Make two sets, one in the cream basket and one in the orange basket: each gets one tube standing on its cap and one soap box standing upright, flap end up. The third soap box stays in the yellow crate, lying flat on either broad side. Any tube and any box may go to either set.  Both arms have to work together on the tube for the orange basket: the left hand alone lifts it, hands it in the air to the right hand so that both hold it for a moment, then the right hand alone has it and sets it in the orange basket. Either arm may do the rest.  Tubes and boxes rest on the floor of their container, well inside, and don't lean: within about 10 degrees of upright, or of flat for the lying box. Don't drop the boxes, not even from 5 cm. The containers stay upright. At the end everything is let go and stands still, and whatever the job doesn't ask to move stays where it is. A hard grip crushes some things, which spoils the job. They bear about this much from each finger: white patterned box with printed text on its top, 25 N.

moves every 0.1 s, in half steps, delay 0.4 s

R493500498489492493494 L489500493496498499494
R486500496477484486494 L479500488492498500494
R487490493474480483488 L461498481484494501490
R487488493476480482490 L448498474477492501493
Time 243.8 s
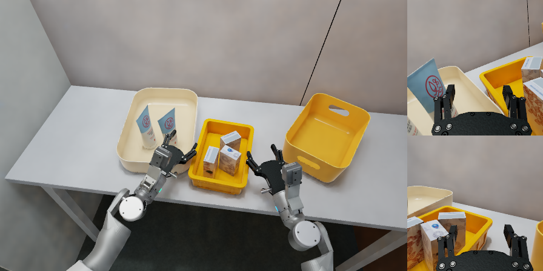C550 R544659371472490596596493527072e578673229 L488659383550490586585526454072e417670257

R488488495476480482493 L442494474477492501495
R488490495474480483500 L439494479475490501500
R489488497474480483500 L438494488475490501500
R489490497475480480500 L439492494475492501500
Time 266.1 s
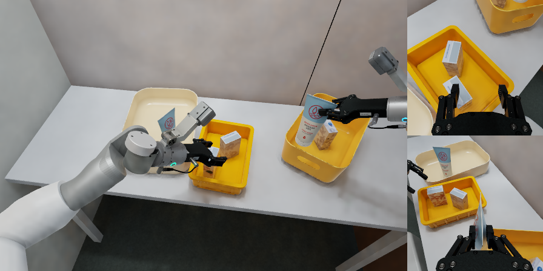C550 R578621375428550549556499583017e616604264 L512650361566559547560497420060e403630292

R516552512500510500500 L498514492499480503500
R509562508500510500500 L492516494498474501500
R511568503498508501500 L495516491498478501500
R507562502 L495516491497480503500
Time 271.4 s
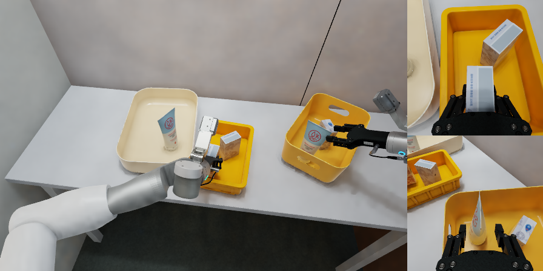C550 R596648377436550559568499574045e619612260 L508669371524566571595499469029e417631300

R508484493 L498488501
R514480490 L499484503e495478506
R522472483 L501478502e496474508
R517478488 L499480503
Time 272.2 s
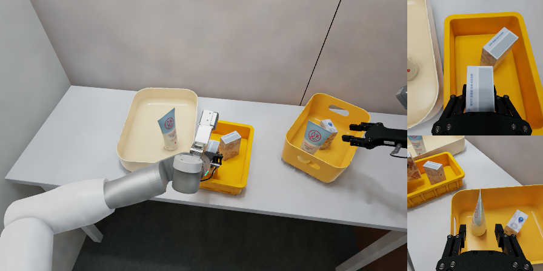C550 R602639370436550559567498574045e621609255 L508664371524566571595500468029e417627301

hold
R485498500499502498527 L500478500
R471500503497504499527 L500458500
R446502502497504499518 L488436502
R432506504497506499500 L477428501502498499500
R449506499 L480450504e484460503
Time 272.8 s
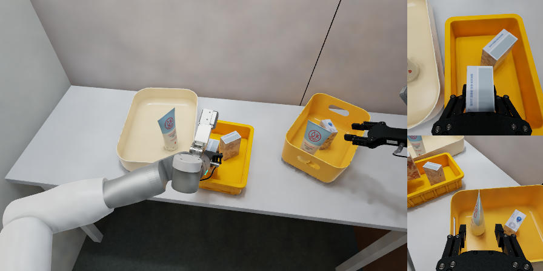C550 R603639370437550560568498573049e621609254 L508663371524566571595500469029e417626301

R453508498497502499500 L469464501e469460493
R449510503495508497500 L444468496
R440508502497504499500 L441468499500498500500
R441508499497504499500 L441474499500496500500
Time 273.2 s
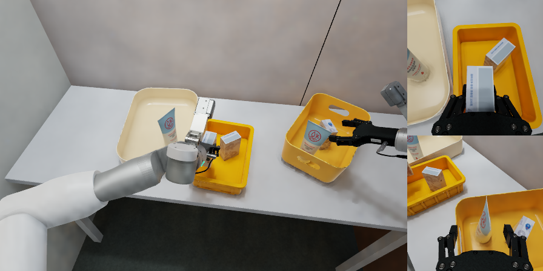C550 R593639372440551561571499571071e622609251 L505652371523566572595500470029e414621302

R444514501495508497500 L434478497
R439514500495506497500 L429478499e443472463
R438514502497504499500 L428482503502496499500e446472460
R436516503497504499500 L425488507
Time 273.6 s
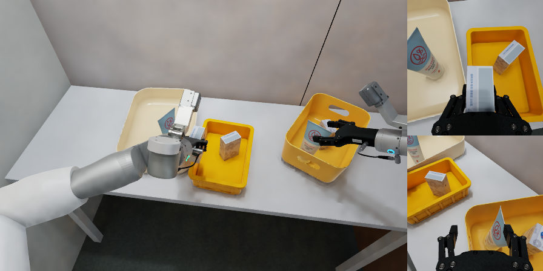C550 R583640372443553563574499567071e623609251 L496647370522566572596500470029e407615299

R437518501496506499500 L428494505
R437518501496506499500 L429502514500496500500
R435520501497506497500 L429506522
R438520502497506497500e489524524 L432512523
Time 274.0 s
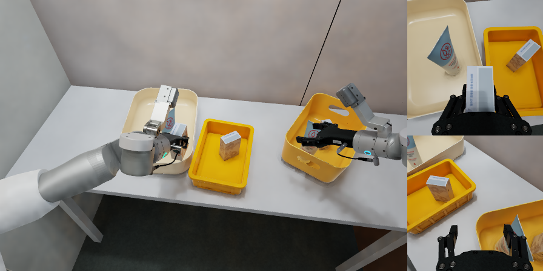C550 R572643373448556565578499563071e622610251 L482643370521566572596500472029e397612292

R437520501496504499500e485528526 L437522532500496500500
R437522501496506499500 L443534539500494500500
R440524502496506499500 L447540539
R437524501496504499500 L456548539
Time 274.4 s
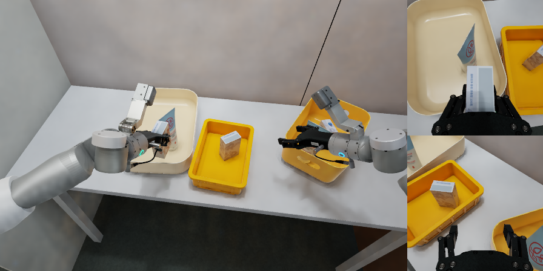C550 R563646374452558566581500559071e621612254 L471643372521566573596500473029e390611285

R440526502497506499500 L463554543498496501500
R442526501497504499500 L469556541
R443528499496504499500 L480558531
R450524501496504499500 L486558521
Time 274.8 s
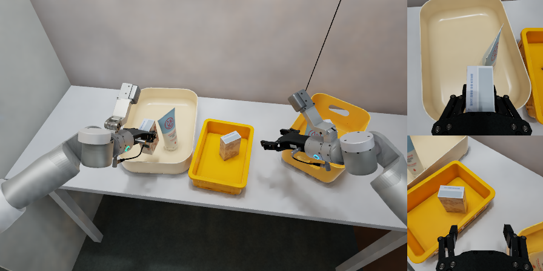C550 R550651375457561567584500554071e618617260 L459649380519565574597500475029e387612281

R454522500497502499500 L490556514
R465518500497502499500 L491544511
R477512499 L495526506
R483510499 L499522503
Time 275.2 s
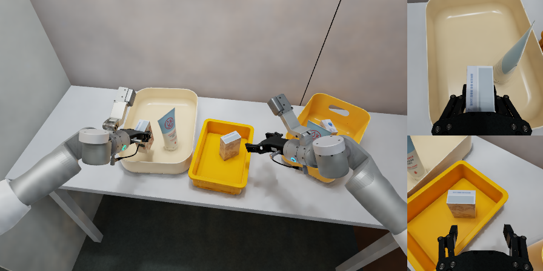C550 R540656376461562568587500550071e614621266 L453659387518565574597500477029e388615282

R487510500498502501500 L501522502
R485512498 L498526501
R487510500 L500522500
R487508500500502500500 L500520500
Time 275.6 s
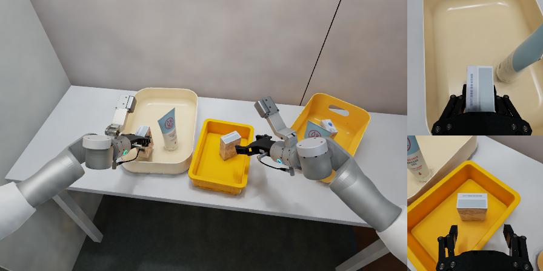C550 R534658376462563567587500549071e610623270 L452666389518565573597500477029e388617282

R487508500 L501518502
R485508498 L500518500
R489506499 L500514500
R494504500 L500510500
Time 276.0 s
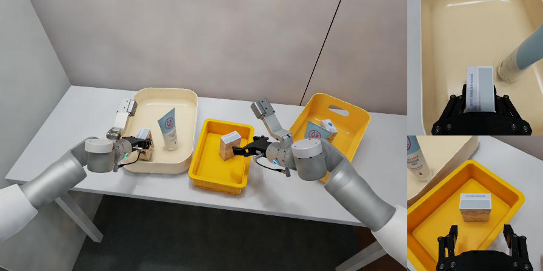C550 R532659376463564568588500548071e609624271 L452670389518565573597500477029e389618282

R497504499 L501504502
hold
hold
hold
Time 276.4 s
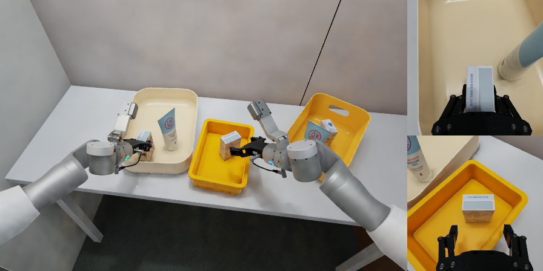C550 R530660376463564568588500548071e608625272 L452672389518566573597500477029e389619283

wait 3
R493510511
R488520521
R480532531
R478538538
R480538538
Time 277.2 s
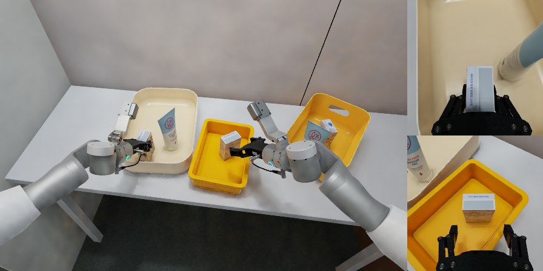C550 R530661377463564568588500547071e608625272 L452673389518566573597500477029e389619283

R485534534
R487526527
R488522523
R493514517
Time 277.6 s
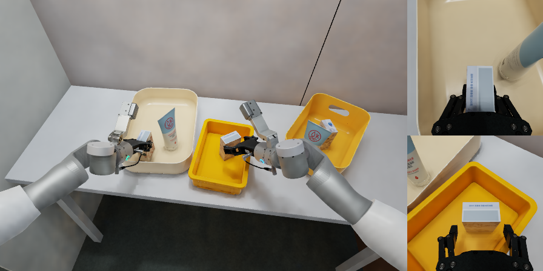C550 R526667383463564568588500548071e603627276 L452673389518566573597500477029e389619283

R497510511
R500504506499500498494 L500500500500500500530
R499500503499500498494 L500500500500500500530
R501498502499500498488 L500500500500500500522
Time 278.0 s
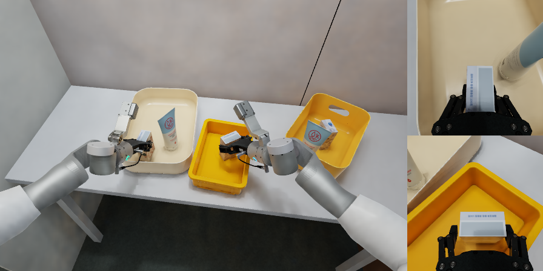C550 R523672388463564568588500548071e599629280 L452673389518566573597500477029e389619283

R501498502500500500488 L500500500500500500505
R501498502500500500488
R500500500500500500488
R500498500500500500488
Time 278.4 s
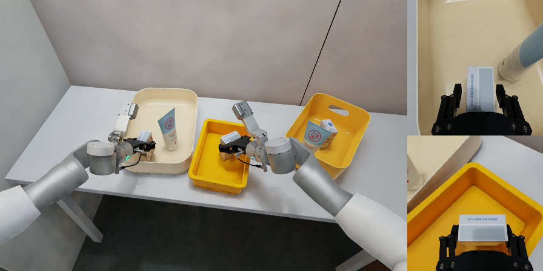C550 R522673389464564567588500548065e597629281 L452673390518566573597500477055e389619283

R500498500500500500488
R500500500500500500494
R500500500500500500494
R500492500500500500494 L497490490
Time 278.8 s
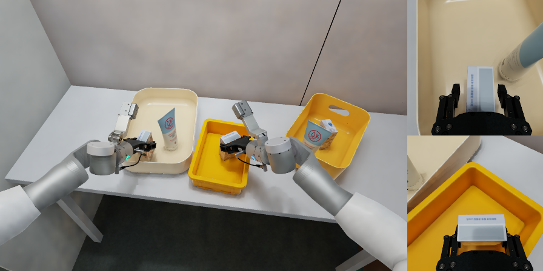C550 R523673389464564567588500547055e597629281 L452673390518566573597500477057e389619283

R500484500500500500504 L495480483
R501472502 L491458471
R501462504 L491442463
R501468504 L494454473
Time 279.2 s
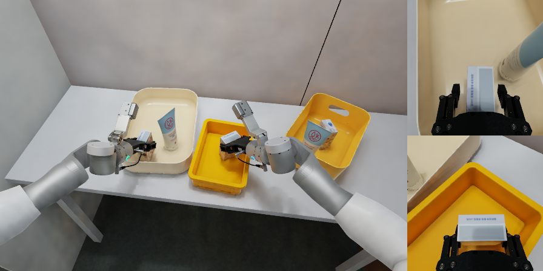C550 R523673389464565567588500547055e597629281 L452673389518566573597500477057e389618282

R503460503 L492448467500500500515
R504448501 L488436454500500500515
R503442503 L488434462502500499510
R503454503 L491452469
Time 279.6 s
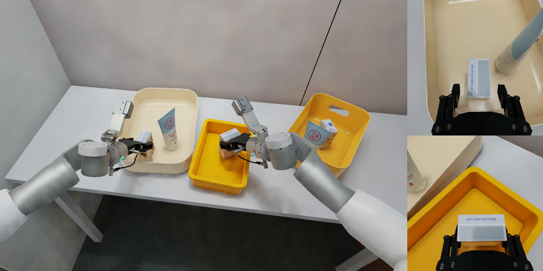C550 R522669389463565567588500548055e597627282 L451665384518566573597499477057e385616278

R503476503 L495474485
R503488503 L496488495
R503496503
R503496503
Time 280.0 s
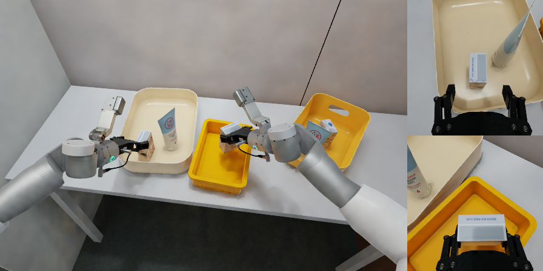C550 R522660388463565567588500548055e598625282 L449655376518566573597499477072e381613273

R503496501
R503496501
hold
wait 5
R500500500509484482500
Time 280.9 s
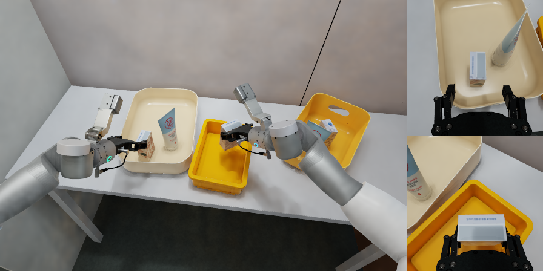C550 R522658389464564567588500548055e598623283 L448653375518566573597499477072e380612272

R500500500518468465500
R501502497529450445500
R499502498536436432500
R501502497538430426500
R504502499539430423500
R506502500540432425500
R504502501540430425500
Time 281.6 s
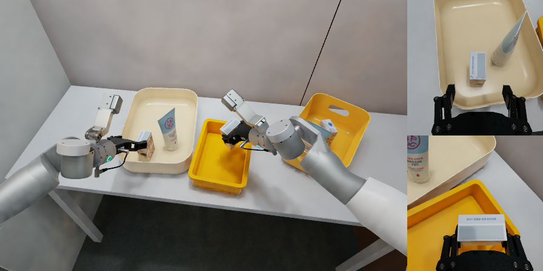C550 R522658389463564568567467567055e599616283 L448653375518566573597499477072e380612272

R500502500538430426500
R502502499538432426500e487462504
R502502499540430425500e487466504
R499504498538430426500
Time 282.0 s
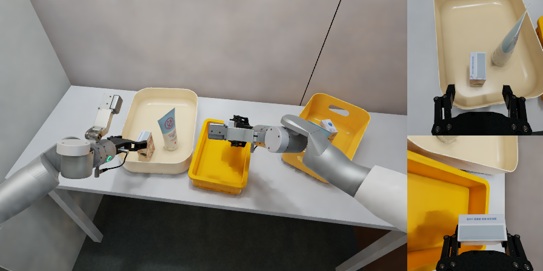C550 R522658389463564568499427568055e599602284 L448653375518566573597499477072e380612272

R496518495519458448500
R491532492503486470500
R488550487499494471500
R486556488500494465500
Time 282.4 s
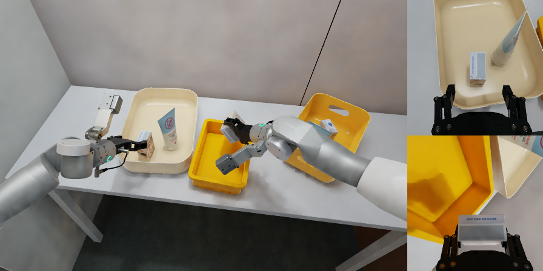C550 R523658389464564568432432528055e597593285 L448653375518566573597499477072e380612272

R485556486499492463500
R486554488500492465500
R491554490500494465500
R488554489499492463500
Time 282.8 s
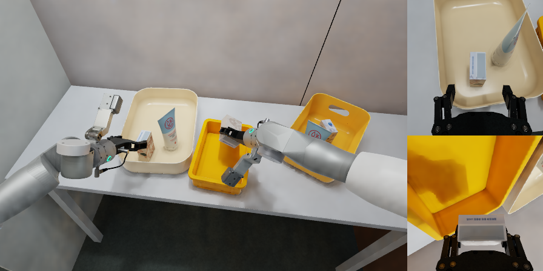C550 R522665387473570566413452515055e591590288 L448653375518566573597499477072e380612272

R491552490498492467500
R493548492497494471500e456522520
R496540495499496477500e467524514
R492534494499496484500
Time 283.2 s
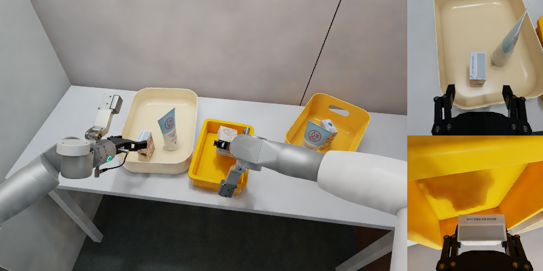C550 R520675385488575565403476510055e581589294 L448653375518566573597499477072e380612272

R495526497498498488500
R499522498499498490500
R500512500501498496518
R501506497499500498518
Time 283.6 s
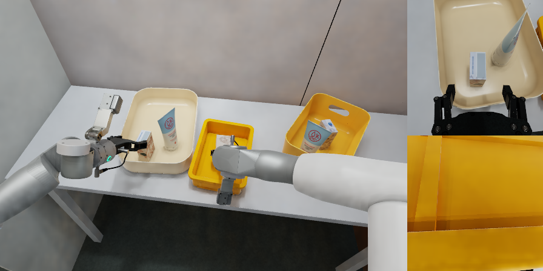C550 R519683384500577564400494507055e573592297 L448653375518566573597499477072e380612272

R501504497500500500513
R499504498
hold
hold
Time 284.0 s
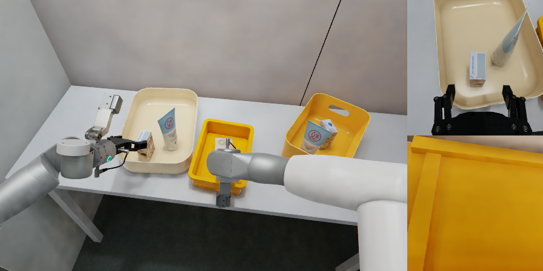C550 R518686384504577564400500506064e569593298 L448653375518566573597499477072e380612272

hold
R499486490
R499470482
R498436467
R497414455
R493400450e542448472
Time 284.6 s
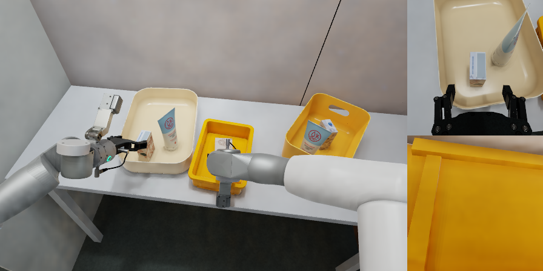C550 R518686383504577564400500506071e569593298 L448653375518566573597499477072e380612272

R492398448e541452471
R492416454
R494432466
R497466482
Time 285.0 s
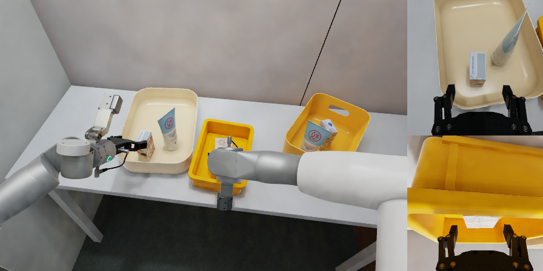C550 R518674376504577564400500506071e574585295 L448653375518566573597499477072e380612272

R496486495
hold
hold
hold
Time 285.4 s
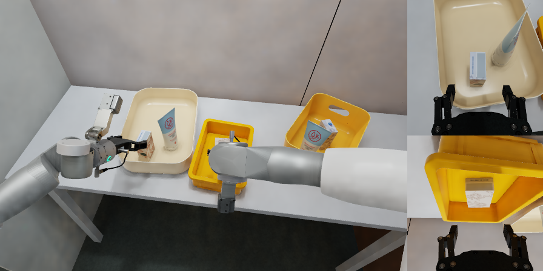C550 R518659368504577564400500506071e580578290 L448653375518566573597499477072e380612272

hold
hold
hold
hold
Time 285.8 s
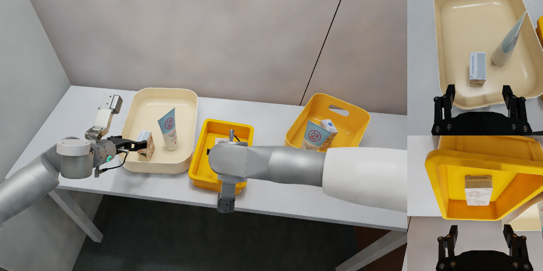C550 R517658367504577564400500506071e580577290 L448653375518566573597499477072e380612272

hold
hold
hold
hold
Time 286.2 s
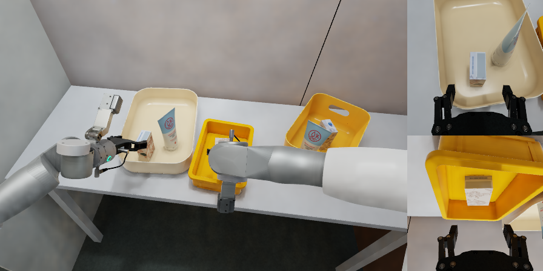C550 R517658367504577564400500506071e580577290 L448653375518566573597499477072e380612272

hold
hold
hold
hold
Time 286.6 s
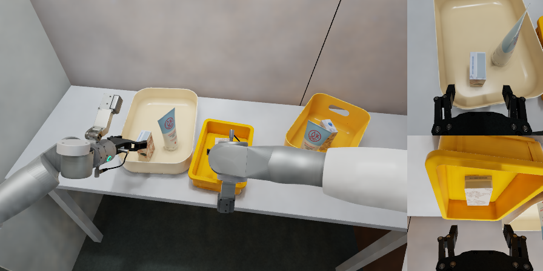C550 R517658367504577564400500506071e580577290 L448653375518566573597499477072e380612272

done
